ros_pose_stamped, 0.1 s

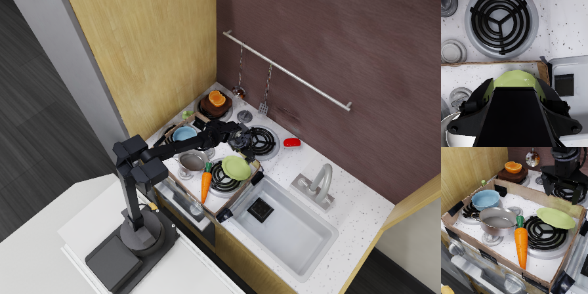R 347 -53 148, 24 -3 -97, -11 -99 0, 56. Camera -37 -301 946, 38 34 -86, 67 -75 1
pose: {position: {x: 0.3466, y: -0.0526, z: 0.1483}, orientation: {x: 0.991, y: -0.055, z: 0.122, w: 0.007}}
gripper: {position: 0.0560}

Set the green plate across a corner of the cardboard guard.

pose: {position: {x: 0.3431, y: -0.0542, z: 0.1481}, orientation: {x: 0.986, y: -0.094, z: 0.134, w: -0.013}}
gripper: {position: 0.0199}
